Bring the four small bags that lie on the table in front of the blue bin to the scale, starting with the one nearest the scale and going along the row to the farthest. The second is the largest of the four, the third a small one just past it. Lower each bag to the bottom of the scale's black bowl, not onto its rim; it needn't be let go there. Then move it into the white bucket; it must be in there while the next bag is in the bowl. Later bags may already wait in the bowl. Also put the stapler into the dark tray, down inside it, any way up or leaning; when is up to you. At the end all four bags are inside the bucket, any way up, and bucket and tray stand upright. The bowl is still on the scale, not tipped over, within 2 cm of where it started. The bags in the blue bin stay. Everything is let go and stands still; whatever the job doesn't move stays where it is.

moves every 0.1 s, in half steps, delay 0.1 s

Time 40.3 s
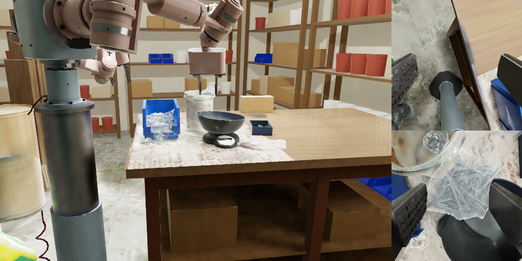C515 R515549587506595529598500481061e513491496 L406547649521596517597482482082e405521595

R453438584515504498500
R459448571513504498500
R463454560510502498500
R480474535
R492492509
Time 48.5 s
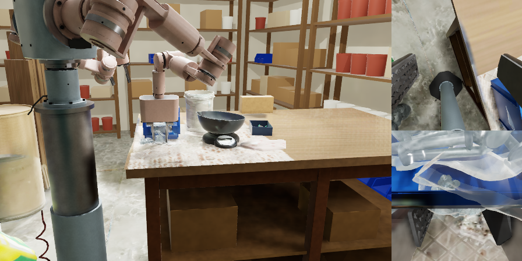C515 R465596555497598518599500514043e511521485 L406547649521596517597482482082e405521595

R500500500500500500495
R500500500500500500495
R500500500500500500495
R500500500500500500495
R500500500500500500495
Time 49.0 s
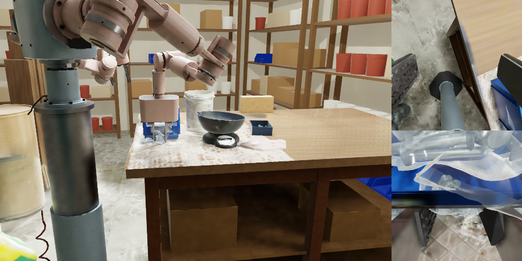C515 R465596555497598518599500514037e511521485 L406547649521596517597482482082e405521595

R500500500500500500495
R500500500500500500495
R500500500500500500495
R500500500500500500495
R500500500500500500495
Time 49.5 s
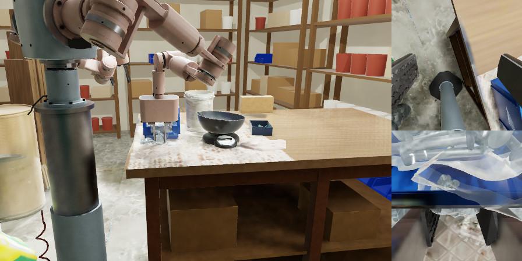C515 R465596555497598518599500514031e511521485 L406547649521596517597482482082e405521595

R500500500500500500495
R502496491500500500507
R503494481
R506470476
R508446473
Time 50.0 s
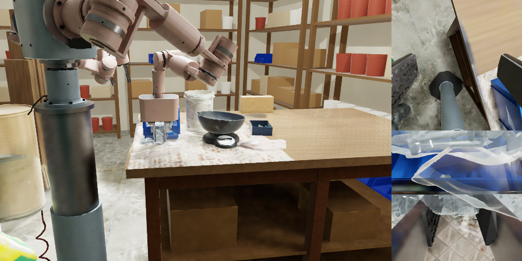C515 R465594553497598519599500515031e513520484 L406547649521596517597482482082e405521595

R523418486
R535402496
R561404509500504500500
R580418515500506500500
R593428518500510500500
